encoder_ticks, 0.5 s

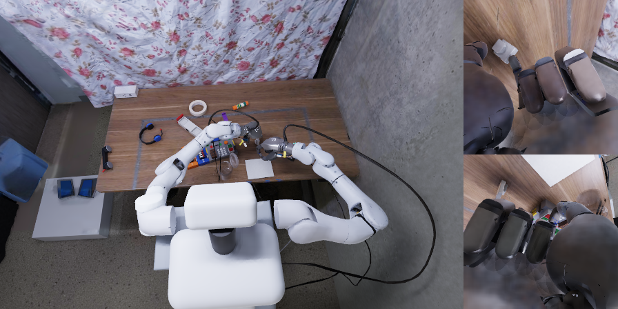R joints -88 -70 15 -123 -12 17 28, 393 -185 159, -9 33 -94, -96 -27 0, 0, tips -37 -152 228, -39 -159 232, -20 -140 138, -1 -142 133, 16 -149 128. L joints 11 9 55 -72 87 -39 -19, 554 -162 77, 43 16 -89, 50 -86 9, 32, tips -85 141 213, -86 188 218, -43 152 124, -25 150 119, -8 162 112. Camera -192 -21 1305, 47 -1 -88, -6 -100 -1
1050,1249,2214,651,1908,2236,2369,0,-37,-152,228,-39,-159,232,-20,-140,138,-1,-142,133,16,-149,128,2177,2155,2678,1226,3035,1607,1833,32,-85,141,213,-86,188,218,-43,152,124,-25,150,119,-8,162,112

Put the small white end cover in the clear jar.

1067,1281,2210,652,1893,2247,2397,0,-37,-152,228,-39,-159,232,-20,-140,138,-1,-142,133,16,-149,128,2105,2085,2727,1363,3079,1584,1922,31,-85,141,213,-86,188,218,-43,152,124,-25,150,119,-8,162,111
